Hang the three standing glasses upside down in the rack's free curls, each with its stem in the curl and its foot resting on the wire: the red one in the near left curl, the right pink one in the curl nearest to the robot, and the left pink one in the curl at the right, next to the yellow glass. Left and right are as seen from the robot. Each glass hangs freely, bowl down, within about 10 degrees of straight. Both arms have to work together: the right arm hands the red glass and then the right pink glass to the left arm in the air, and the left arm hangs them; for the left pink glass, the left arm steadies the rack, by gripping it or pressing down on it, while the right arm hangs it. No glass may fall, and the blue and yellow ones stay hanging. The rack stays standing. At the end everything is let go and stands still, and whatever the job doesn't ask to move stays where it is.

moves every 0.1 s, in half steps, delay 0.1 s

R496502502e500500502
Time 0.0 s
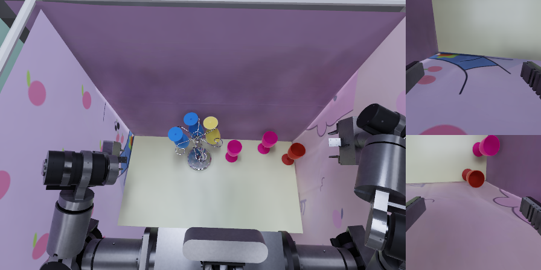C565 R616693329498595530504470595077e585615254 L406752338504595530495530405078e439634291

R484508507498498504500e498504510
R471520513496494508500e501506522
R455530518495492512500e501510530
R439540523491490514500e502514542
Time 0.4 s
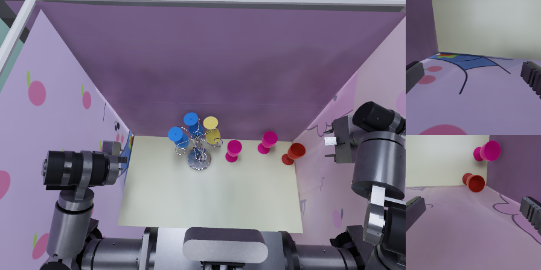C565 R613696332494596528502472596077e585616257 L406752338504595530495530405078e439634291

R427550525489486519500e502520550
R413560524489484523500e503526558
R399566522487484527500e503532564
R387570519483484533500e503542570
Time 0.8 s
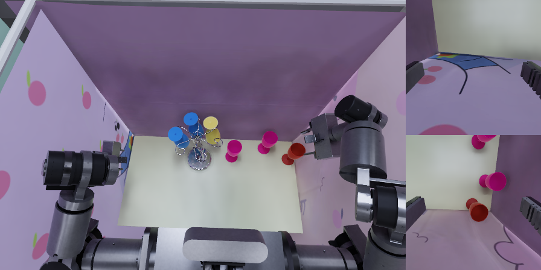C565 R593710338475595517494481598077e586622270 L406752338504595530495530405078e439634291

R376574511482482537500e503550576
R368574504482482539500e503558572
R360572498480484543500e505566574
R357564490480486547500e505576572
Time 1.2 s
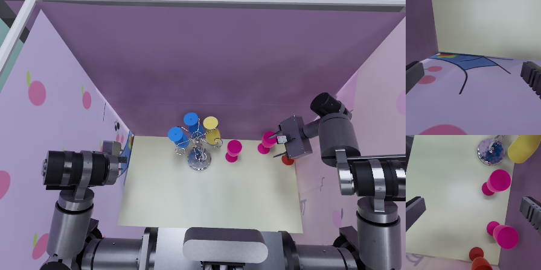C565 R565726339447585499485492599077e587634286 L406752338504595530495530405078e439634291

R353556482478486553500e503588570
R353546476478488557500e505598566
R359536472479492559500e505604558
R371522474479498559500e504610548
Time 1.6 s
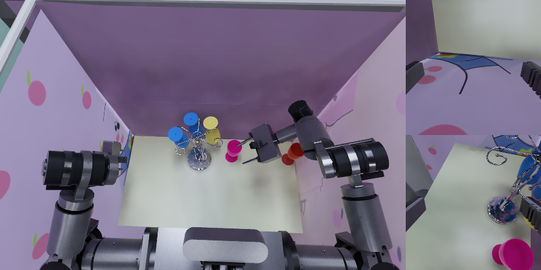C565 R533736335418554482478499598077e588655300 L406752338504595530495530405078e439634291

R381510477477502563500e504618538
R397496484479506565500e503624528
R415492488479512565500e503626516
R436490499479518561500e502626504
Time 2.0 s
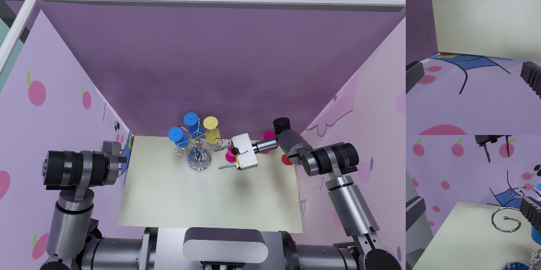C565 R511736331402507481482504598077e589681306 L406752338504595530495530405078e439634291

R458486508481522559500e502624492
R481488515483528559500e501626480
R501496520482532557500e503624468
R521506523482534551500e502618458
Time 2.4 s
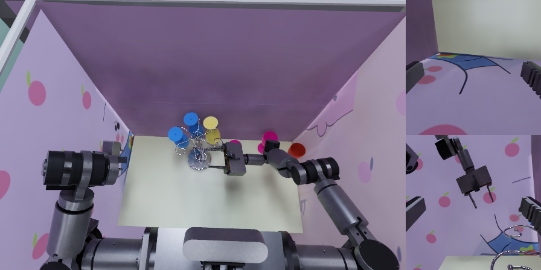C565 R505734334407463503498513599077e590707302 L406752338504595530495530405078e439634291

R539520520482538547500e500610450
R555524522486542543500e499602442
R569532517486544537500e499590438
R576540509485546533500e499582434
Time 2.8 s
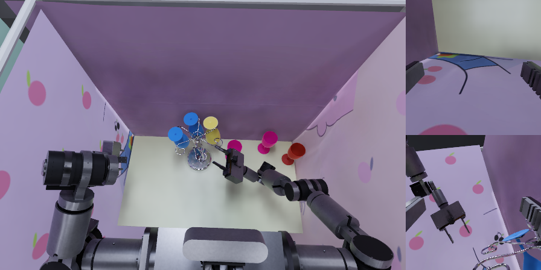C565 R515738339426440531519525595077e590727292 L406752338504595530495530405078e439634291

R582546500487544529500e501576430
R584550492489542523500e501568430
R579548485491540516500e501554434
R577546481491538514500e499544438
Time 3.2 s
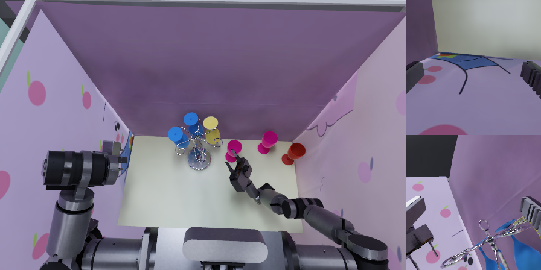C565 R535749338456432559545540580077e590743276 L406752338504595530495530405078e439634291

R573544477493534512500e500536444
R563538473492528508500e500528452
R551532474492524504500e502518462
R545524480496520504500e501516466
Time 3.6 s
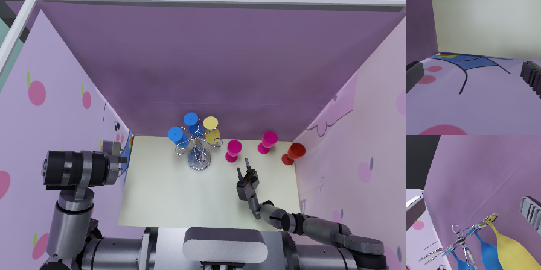C565 R549758333475433570559547566077e590750265 L406752338504595530495530405078e439634291

R531516483498514504500e497512474
R516508489498508502500e498504494
R506502498e500500500
R500496502
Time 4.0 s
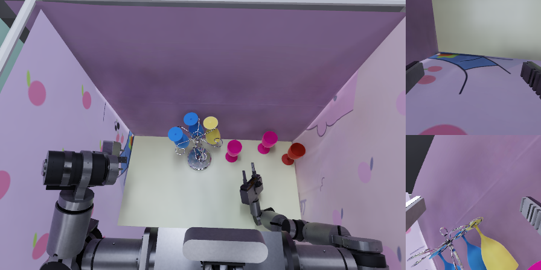C565 R554761330481434573563549560077e590752261 L406752338504595530495530405078e439634291

R498496500
hold
hold
hold
hold
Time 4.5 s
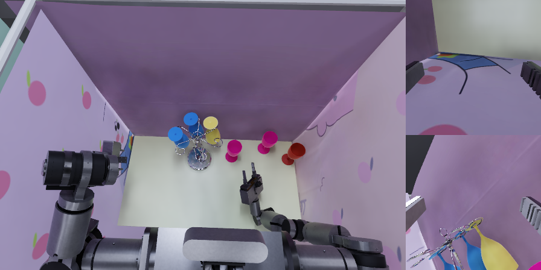C565 R554761330481434573563549560077e590752261 L406752338504595530495530405078e439634291

R504500504500504498500e500500500
R513502517500512494500e498500498
R525504533496524492500e496500496
R542508544493536488500e494498500
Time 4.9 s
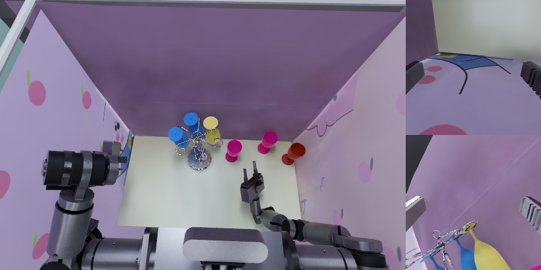C565 R557761334486436575571546553077e590752261 L406752338504595530495530405078e439634291

R554512552489544484500e492500494
R571516559485554483500e488498497
R583520560481558485500e486498497
R595524556475560485500e486498495
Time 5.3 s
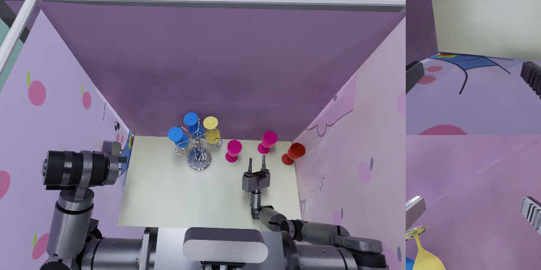C565 R571764347509444583591539517077e588752260 L406752338504595530495530405078e439634291

R604532549469562485500e488498493
R610540539466560489500e492496500
R607548529462556496500e486494501
R603556518458554500500e486496495
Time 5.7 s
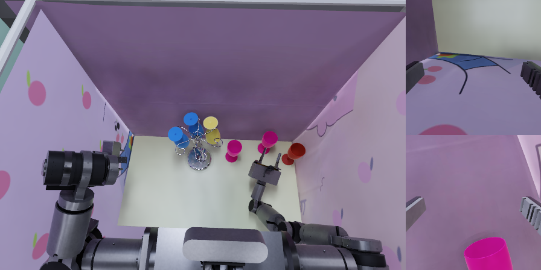C565 R595773356543464583590527465077e585751259 L406752338504595530495530405078e439634291

R594562506456546504500e488496495
R580568499454538508500e489498488
R566574493454532512500e488496493
R548574490459524516500e488496497
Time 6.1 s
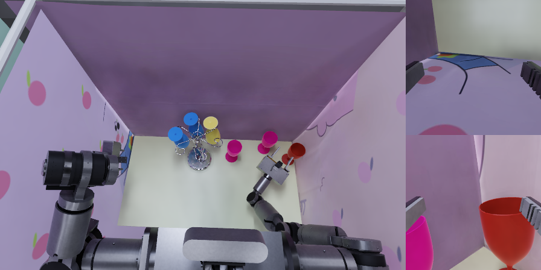C565 R613787356568494573573511432077e582750258 L406752338504595530495530405078e439634291

R532566489465518518500e488496497
R518560489469512517500e490496496
R510552492475506515500e492498496
R502542494481504515500e492498498
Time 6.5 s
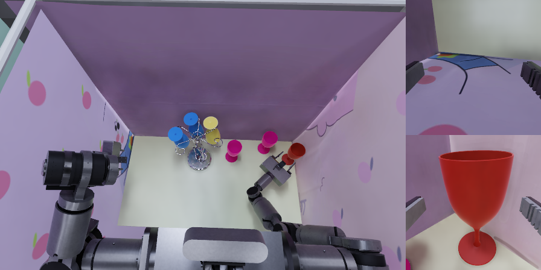C565 R618800354574519564565502424077e580750257 L406752338504595530495530405078e439634291

R498530496486502511500e494498500
R498516498492502506500e498498500
R500506498e498498502
hold
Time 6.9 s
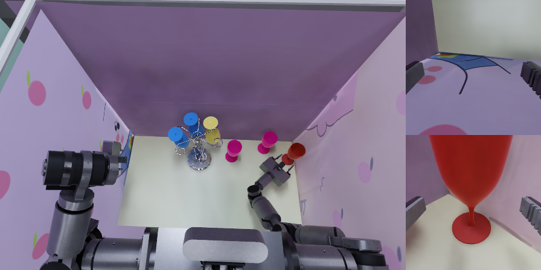C565 R618805353574528561563499423077e580749257 L406752338504595530495530405078e439634291

hold
hold
hold
R508498510
R517498517
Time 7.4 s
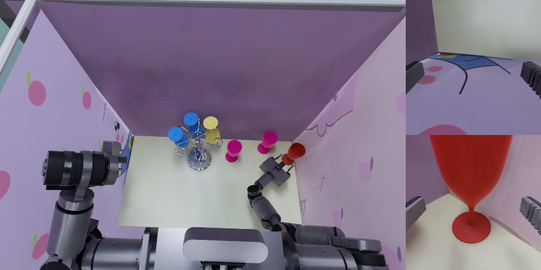C565 R618805354574528561563500423077e580749257 L406752338504595530495530405078e439634291

R519496519
R517496517
R517500517e525502517
R521504519e529502521
